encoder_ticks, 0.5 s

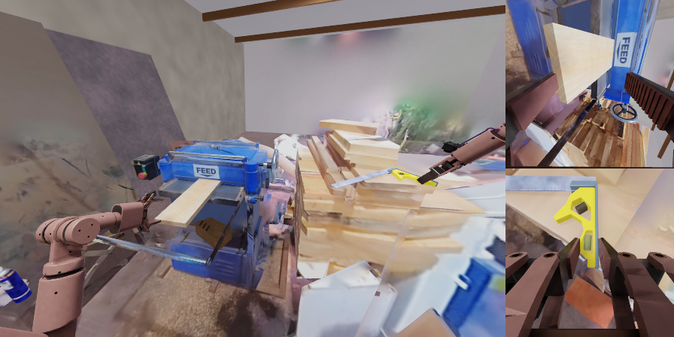R joints -16 8 72 -79 89 110 -9, 542 -551 1122, 51 15 -85, 37 -93 6, 24. L joints -112 -105 80 -131 1 87 -81, 636 386 936, 87 -20 -46, 45 -10 89, 80. Torso joints 0. Base. Camera 48 -1 1366, 92 1 -39, 0 -100 -1
1861,2141,2863,1148,3057,3302,1941,24,774,850,2961,563,2061,3033,1127,80,0,0,0,2048

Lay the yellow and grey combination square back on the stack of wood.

1848,2130,2859,1142,3073,3285,1941,45,774,850,2961,563,2061,3033,1127,81,0,0,0,2048
